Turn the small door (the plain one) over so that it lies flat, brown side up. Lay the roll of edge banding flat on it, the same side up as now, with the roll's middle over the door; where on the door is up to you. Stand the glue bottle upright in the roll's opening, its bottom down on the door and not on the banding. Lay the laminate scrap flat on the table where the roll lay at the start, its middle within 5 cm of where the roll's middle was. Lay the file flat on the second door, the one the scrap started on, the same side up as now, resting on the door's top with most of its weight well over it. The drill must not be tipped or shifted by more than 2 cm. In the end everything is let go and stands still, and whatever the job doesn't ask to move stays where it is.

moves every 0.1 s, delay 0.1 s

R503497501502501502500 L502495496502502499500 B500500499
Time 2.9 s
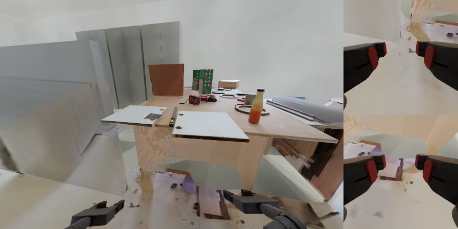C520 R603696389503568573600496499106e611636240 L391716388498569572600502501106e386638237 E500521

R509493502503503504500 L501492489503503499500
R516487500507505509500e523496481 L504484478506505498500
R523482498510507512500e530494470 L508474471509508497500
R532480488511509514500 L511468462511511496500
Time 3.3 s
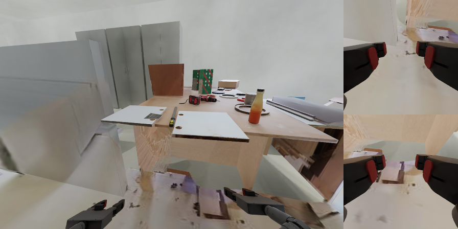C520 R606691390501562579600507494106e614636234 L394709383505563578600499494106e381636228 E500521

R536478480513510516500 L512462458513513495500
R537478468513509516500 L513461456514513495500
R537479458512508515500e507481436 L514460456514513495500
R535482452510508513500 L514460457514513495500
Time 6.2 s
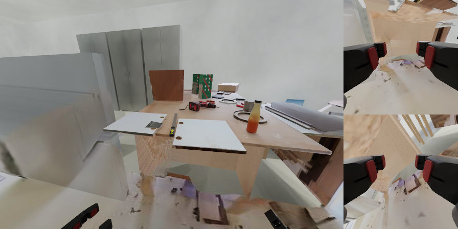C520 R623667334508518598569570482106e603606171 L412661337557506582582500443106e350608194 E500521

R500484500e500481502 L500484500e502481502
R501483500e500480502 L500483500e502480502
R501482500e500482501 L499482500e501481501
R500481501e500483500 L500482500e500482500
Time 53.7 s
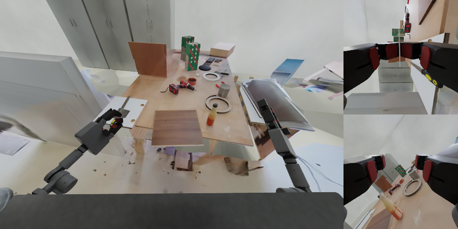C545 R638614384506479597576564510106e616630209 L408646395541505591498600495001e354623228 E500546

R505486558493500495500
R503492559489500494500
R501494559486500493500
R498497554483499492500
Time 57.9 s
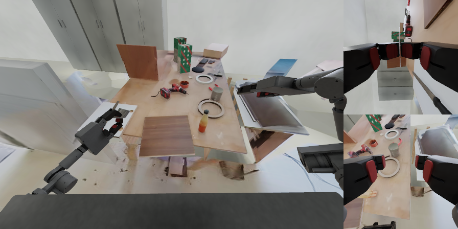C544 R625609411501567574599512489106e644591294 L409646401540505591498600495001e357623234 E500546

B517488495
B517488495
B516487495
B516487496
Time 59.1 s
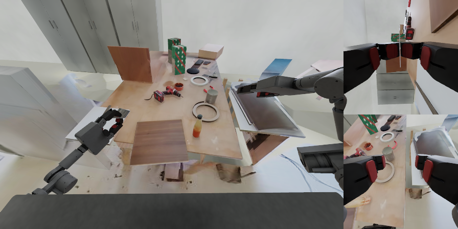C546 R626612406500567574599512489106e645594290 L410648396540505592498600495001e359625228 E500546

B517487496
B517488495
B517488496
B517488495
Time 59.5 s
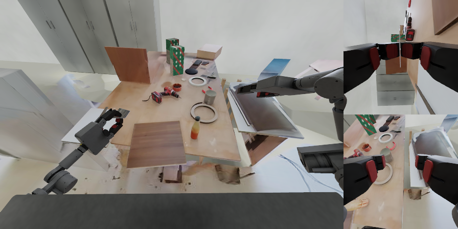C545 R625609409501567574599512489106e644591292 L410646400540505591498600495001e357623232 E500546

B516487495
B516487496
B516487496
B517487496
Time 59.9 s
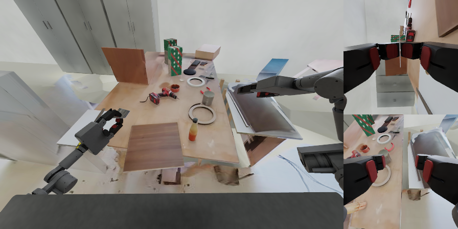C545 R623612408501567574599512489106e642593291 L407648398540505592498600495001e355625230 E500546

B517488496
B517488495
B517488495
B516487495
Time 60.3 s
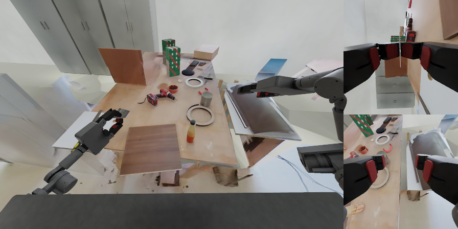C545 R626610406501567574599512488106e645592289 L410646397540505591498600495001e357623229 E500546

B516487496
B516487496
B517487496
B517488495
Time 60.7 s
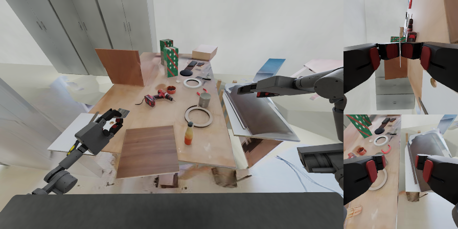C545 R623612411501567574599512488106e642594294 L408648402541505591498600495001e355625235 E500546

B517488495
B517488495
B516487496
B516487496
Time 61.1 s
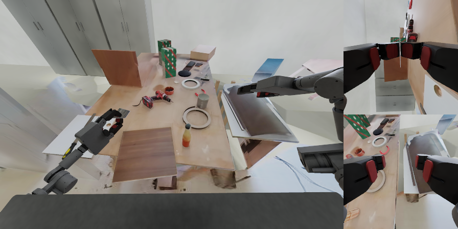C545 R625609408501567574599512489106e644590291 L410645398540505591498600495001e357622231 E500546

B516487496
B513490497
B509494497
B505496498
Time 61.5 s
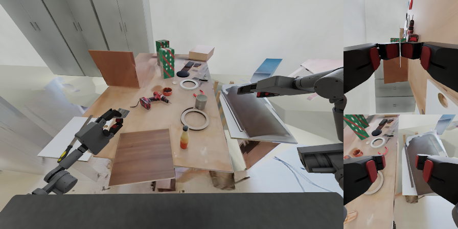C545 R620608405501567574599512489106e639590287 L405645395540505591498600495001e352622227 E500546

hold
hold
hold
hold
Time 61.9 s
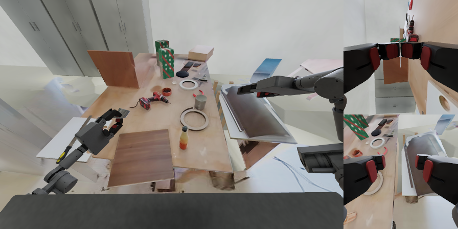C545 R620608404501567574599512489106e638591288 L404645394540505591498600495001e350621227 E500546

hold
R494504501 L500498503497500501500
R488508502 L500496506495500502500
R475515504499499499500 L499493513490501505500
R464520506499499498500 L499489519485501507500
R454527507498499497500 L498483525482501509500
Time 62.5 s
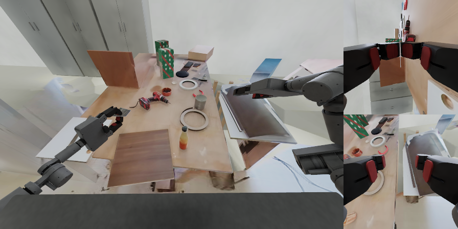C545 R610615406501568574599510489106e633593289 L404642400540521589491598480001e341609237 E500546

R447531507498498497500e462514511 L497481528479502510500
R445532508498498497500e458515510 L494481526481502510500e462399578
R445532508498499497500 L495484522483501508500
R446531508498499497500 L496486517489500506500
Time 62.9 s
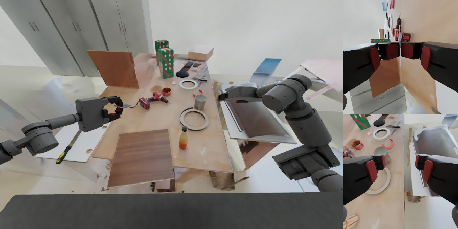C545 R587628409503570572599505491106e618598293 L403637410537552577478585453001e326581262 E500546

R446532508498498497500 L499486512494500503500
R456537507498498497500 L501494505497500501500
R465542505e471515493 L500498501
R478550503e480522485
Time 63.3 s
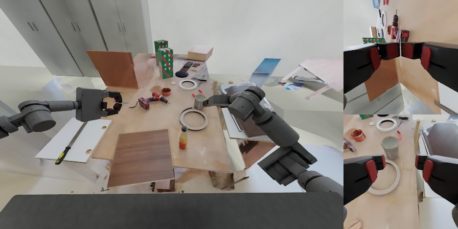C545 R568644412504571570600501493106e606602292 L402633413535557574475582449001e327569271 E500546

R488557501500500499500 Le502508499
R496553500 Le502509499
R499547499
R500534499
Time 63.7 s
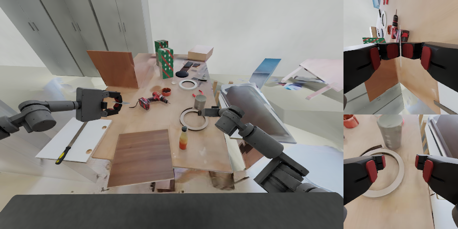C545 R564667412504572570600500493106e603610286 L402634413535557574475582448001e327571271 E500546

R500520500
R500510500
R500502500
hold
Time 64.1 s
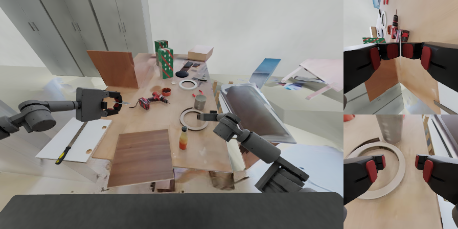C545 R565672412505572570600500493106e603613284 L402633413535557574475582449001e327571271 E500546

hold
hold
R505504504499500500489
R509508506499500500489
R506509504500500500492
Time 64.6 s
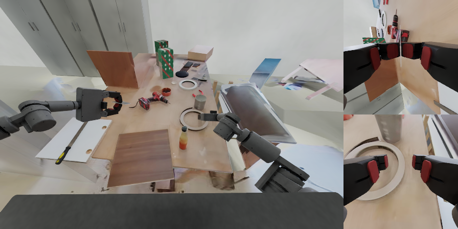C545 R566674413505572569600500493088e603612284 L402633413535557574475582449001e327571271 E500546

R501510501
R500510500
R500508500500500500487
R499505500500500500481
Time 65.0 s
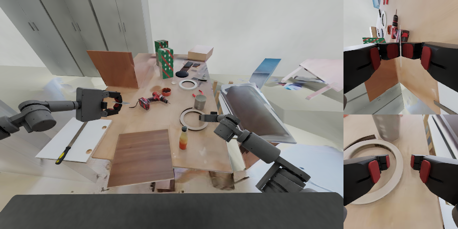C545 R567677414504572570600500493059e604613283 L402633413535557574475582449001e327571271 E500546

R500504500
R501504500499500500482
R500504500499500500482
R500504499500500500488
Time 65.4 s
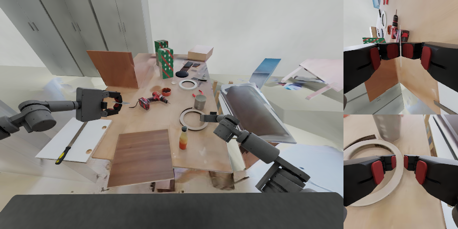C545 R567677415504571570600500494047e603613283 L402633413535557574475582449001e327571271 E500546

R501506498499500500480
R501503500500500500487
R500501502500500500480
R500500500500500500504 B500500500
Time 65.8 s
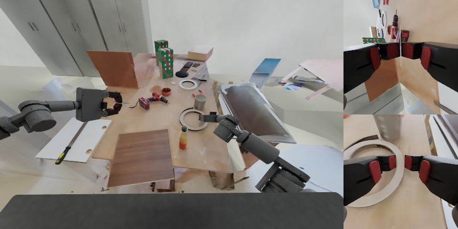C545 R566678415504572570600501494003e603613283 L402633413535557574475582449001e327571271 E500546

R500500500500500500505
R503503500499500500506
R500502499500500500505
R500500500500500499505
